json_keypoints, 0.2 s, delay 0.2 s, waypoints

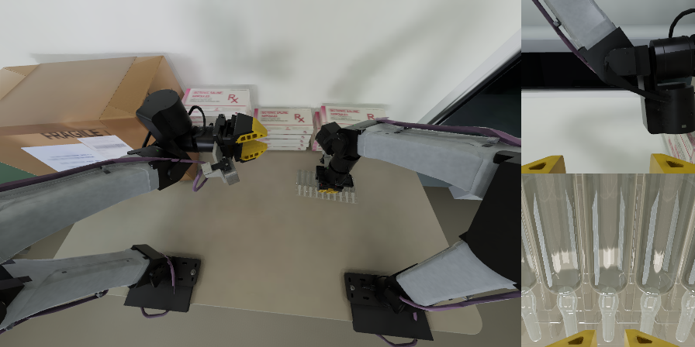R 276 -177 38, -12 1 -99, -6 -100 0, 13. L 276 34 287, 3 -100 -1, -2 0 -100, 39. Camera 51 9 555, 47 7 -88, 8 -100 -4
{"right": {"points": [290.8, -177.2, 157.0, 277.4, -160.3, 37.8, 275.4, -192.8, 37.9]}, "left": {"points": [271.6, 154.1, 287.6, 274.9, 34.3, 257.3, 276.2, 34.0, 316.5]}}

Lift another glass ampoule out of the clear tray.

{"right": {"points": [292.3, -176.0, 138.7, 276.5, -159.0, 19.8, 273.7, -192.1, 20.0]}, "left": {"points": [271.4, 153.1, 288.6, 274.9, 33.6, 256.9, 276.6, 32.8, 316.7]}}
